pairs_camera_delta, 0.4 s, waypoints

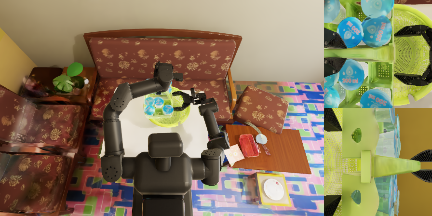R 50 -48 1280, -98 12 15, -4 -89 45, 108. L -25 -107 1155, -14 46 88, 4 89 -46, 17. Camera 1333, 0 -46 -89

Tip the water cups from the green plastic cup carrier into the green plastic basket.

R: position x=+14 y=+0 z=-3 rotation rx=-0.4 ry=+2.3 rz=-1.2 | L: position x=+31 y=-1 z=-1 rotation rx=+0.2 ry=+2.9 rz=-1.5 grip=-17
